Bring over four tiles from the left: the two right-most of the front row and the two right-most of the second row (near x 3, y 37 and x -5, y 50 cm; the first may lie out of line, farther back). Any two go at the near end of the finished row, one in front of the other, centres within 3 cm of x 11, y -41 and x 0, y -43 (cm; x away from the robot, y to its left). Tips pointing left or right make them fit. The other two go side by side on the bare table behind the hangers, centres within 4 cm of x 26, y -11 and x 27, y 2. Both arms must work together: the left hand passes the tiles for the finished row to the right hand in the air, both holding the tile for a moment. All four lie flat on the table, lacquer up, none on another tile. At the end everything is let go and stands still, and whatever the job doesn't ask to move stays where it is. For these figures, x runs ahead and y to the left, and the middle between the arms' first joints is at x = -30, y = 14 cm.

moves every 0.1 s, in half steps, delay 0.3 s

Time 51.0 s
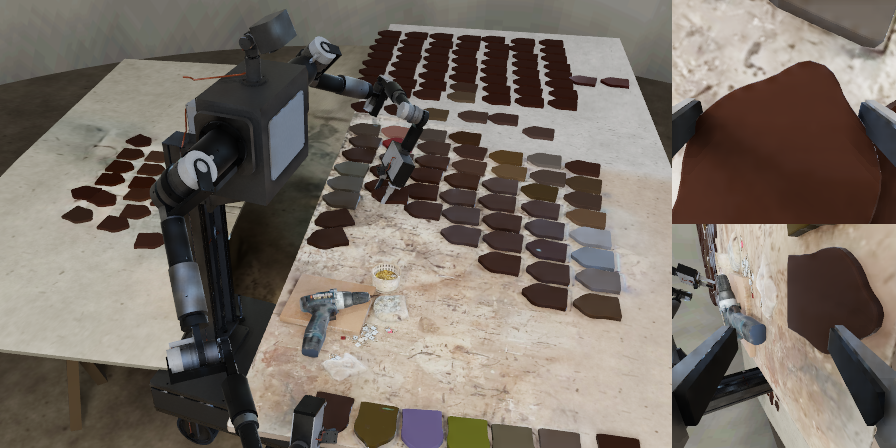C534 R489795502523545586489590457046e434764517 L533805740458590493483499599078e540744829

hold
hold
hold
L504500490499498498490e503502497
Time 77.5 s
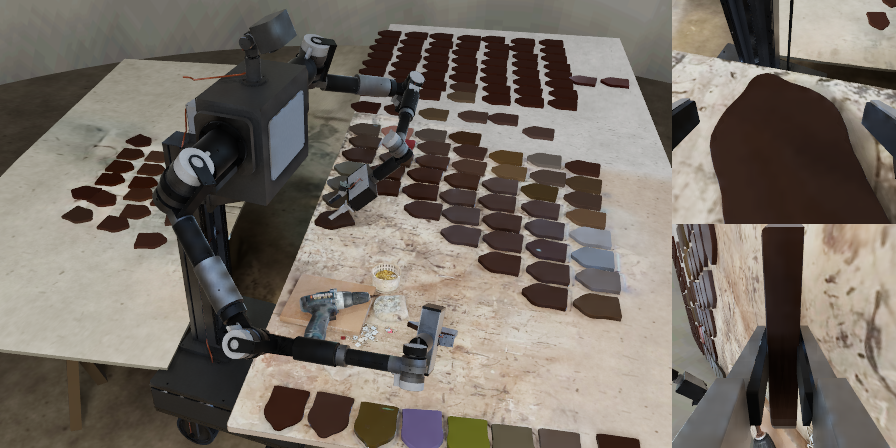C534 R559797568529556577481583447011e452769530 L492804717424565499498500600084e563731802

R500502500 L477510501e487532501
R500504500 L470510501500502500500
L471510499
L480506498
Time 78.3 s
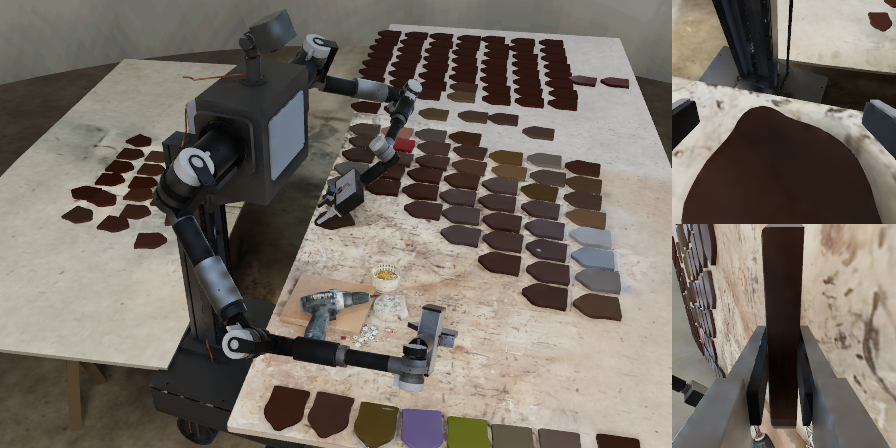C534 R559798568529556577481583447011e452769530 L482808717425566500500500600084e561738800

R500506500 L498512501
R500506500 L511506500
R500504500 L524502501e492510508
L523502499e490512508
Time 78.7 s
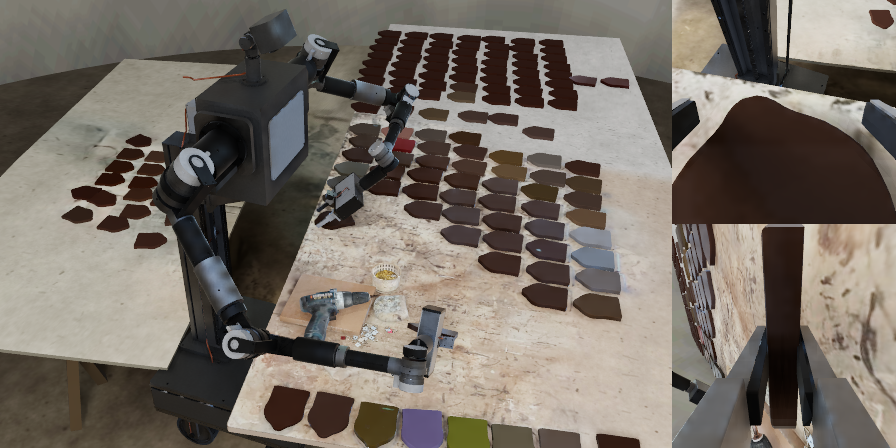C534 R559798568529556577481583447011e452770530 L482812717425566500500500600084e559742801

R500504500 L521502498500506496500
R500504500 L527500497500514489500
R500504500 L529500497499514487500
R500504500 L527500497499514487500
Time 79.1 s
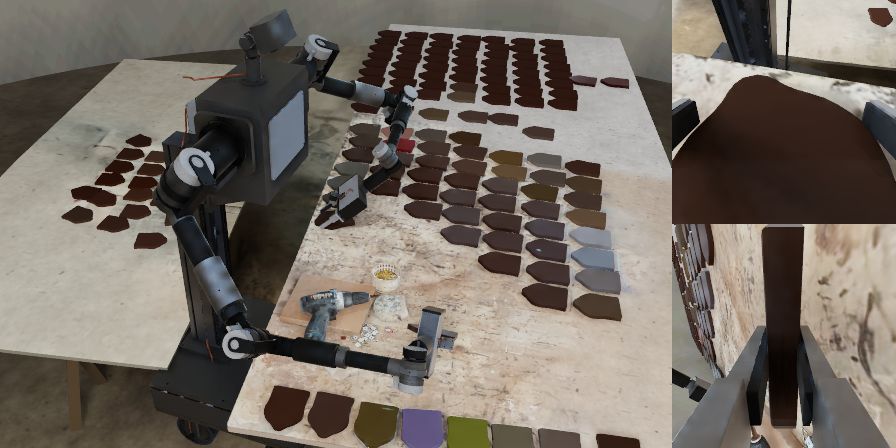C534 R559799568529556577481583447011e452770531 L485813717425566501501500600084e559743801

R500504500 L527500497498516486500e507500475
L526500496497514486500e504504479
R500504500 L525500492497512488500
R500504500 L527500493497516488500
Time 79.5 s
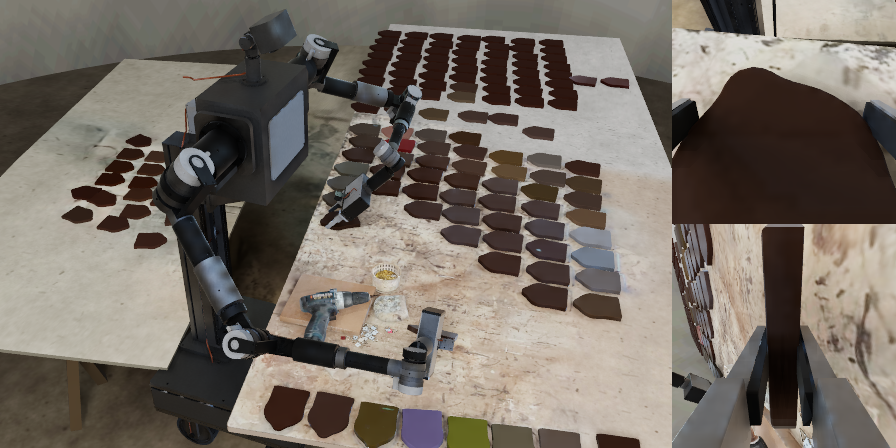C534 R559800568529556577481583447011e452770531 L492813717432572508512500599084e561740795

R500504500 L527500493497514488500
L525500492497514486500
R500504500 L527500491497516486500e503502477
R500504500 L527500491495516489500e501508480
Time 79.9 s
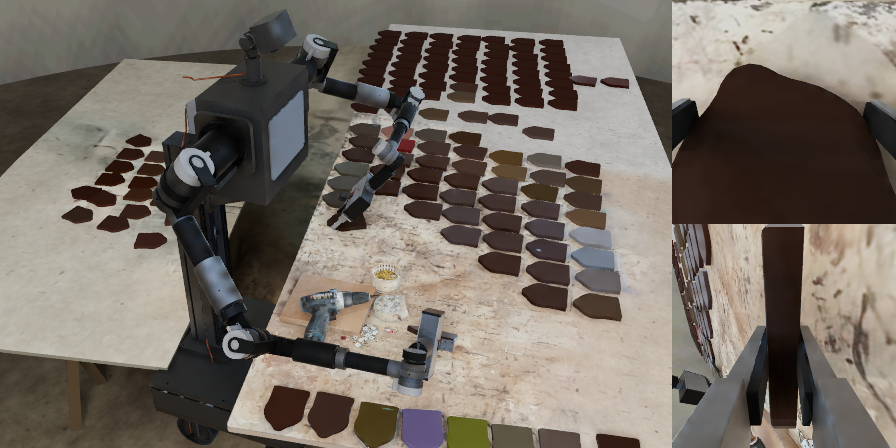C534 R559801567529556577481583447011e452770531 L497813716440579514522500598084e563740790

R500508500 L522500491495514489500
R500512500 L526500489495514487500
R500514500 L526500489495514489500
R500508500500500500540 L513500495498508494466
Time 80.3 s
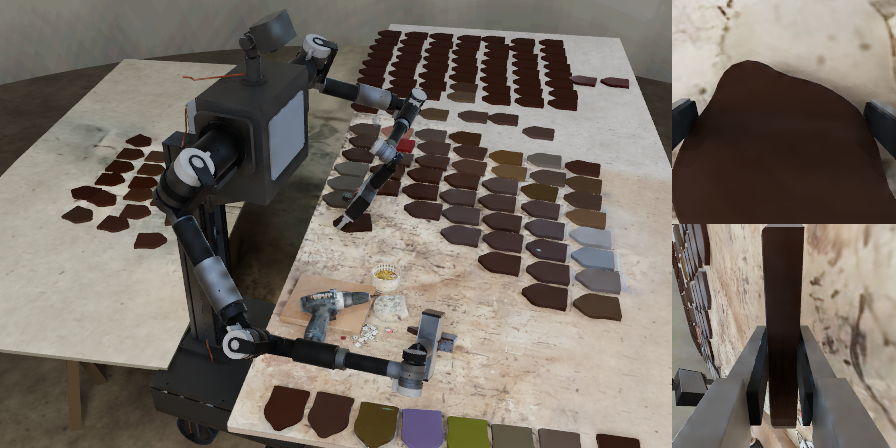C534 R559801567529556577481583447011e452770531 L503814715449584518533500594084e564739786

R500502500500500500540 L501500497499502498466e497508499
R500500500500500500540 L500500500500500500468e496510502
R500500500500500500526 L499500498500500500468
R500500500500500500511 L500500500500500500468
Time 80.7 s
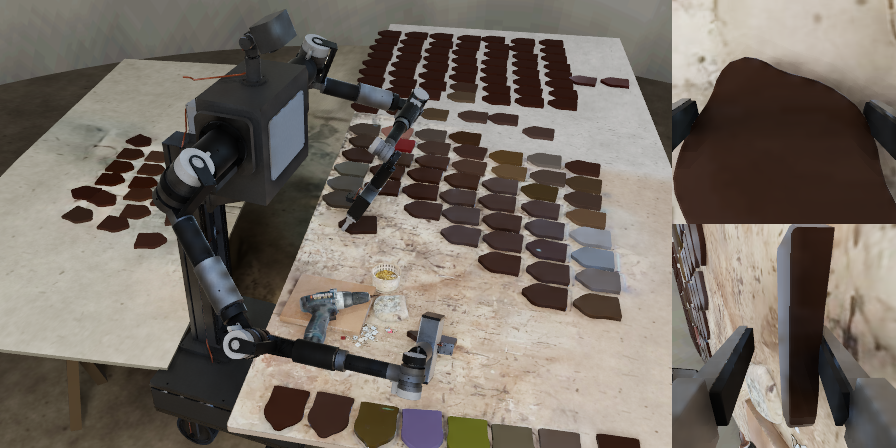C534 R559803567529556577481583447040e452771532 L507814713456588519540500592083e565738783

hold
hold
hold
hold
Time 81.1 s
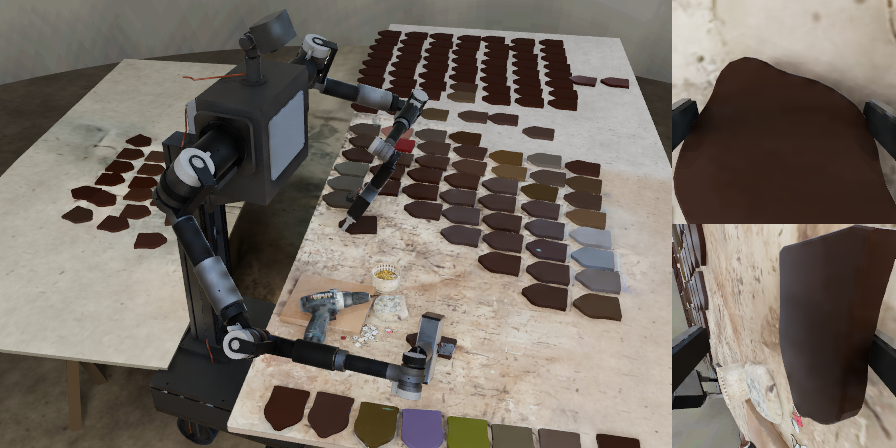C534 R559803567529556577481583447076e452771531 L507814713457588519541500591083e565738783

R495500489 L500496500
R493500477 L498490501
R491500473 L500488500
R492500475 L500490500
R494500485 L500494500e493514503
R496488491 L505486496e494512502
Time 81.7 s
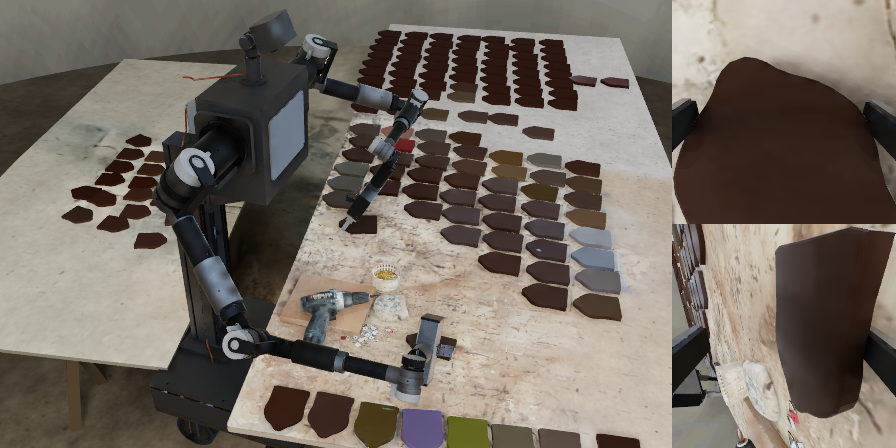C534 R558804566529556578481583447076e452770531 L507813713457588519540500591083e565739783

R498478494 L508478494
R500474494 L514476492
R500472494 L514476492
R500472494 L512476493
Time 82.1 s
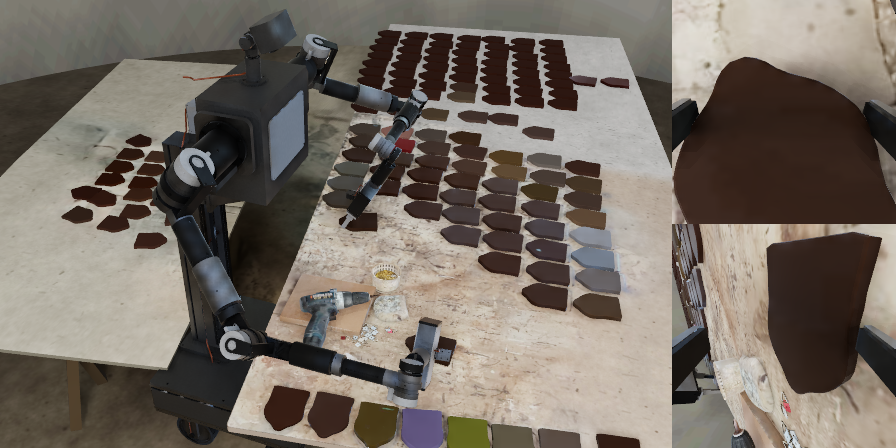C534 R557803563528556578481583447076e451770530 L508810713457588519541500591083e565739783

R498474494 L513476495e499502498
R498472494 L515474494e497504499
R500480496 L508482494
R501492497 L503494497
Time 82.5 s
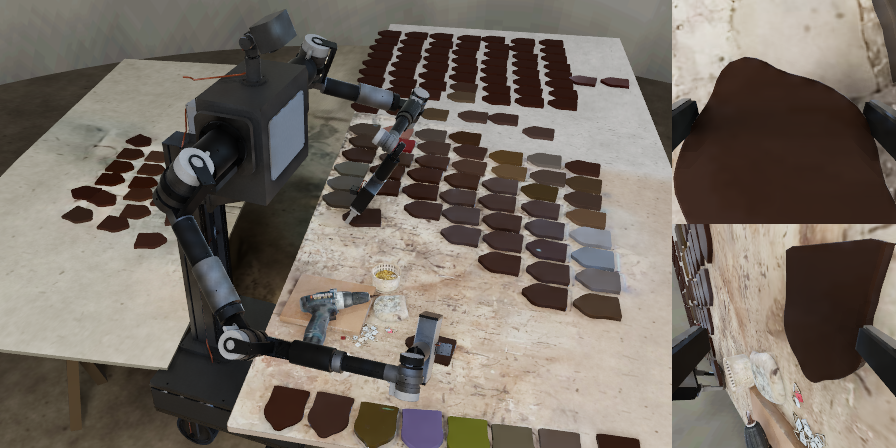C534 R556797562528556578481583447076e451768528 L511805711457588519540500591083e566737782

hold
hold
hold
L501500497499498498490e501498497
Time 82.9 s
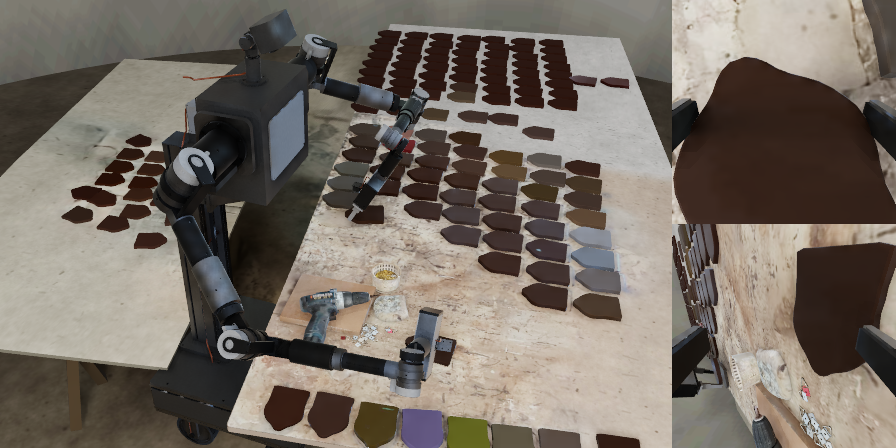C534 R556794561529556578481583447076e451767527 L512802711457588519540500592083e566737782

L507502486500494496490e503492492
L517502473502486490490e508486482
L525502461502478484490e511478474
L533504448501474480490e513472469
L539504438502470478490e514466460
L543500430501464476490e514458455
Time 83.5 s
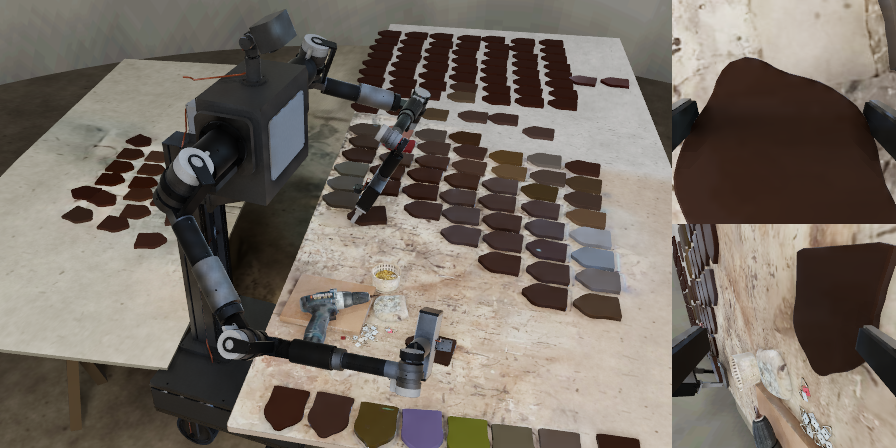C534 R556794561529556578481583447076e451767527 L514802707460590517533497594083e567735779

L549496424498462475490e513452453
L553494420496460474490e512448452
L556490416493458473490e511444452
L555486419491458473490e508442451
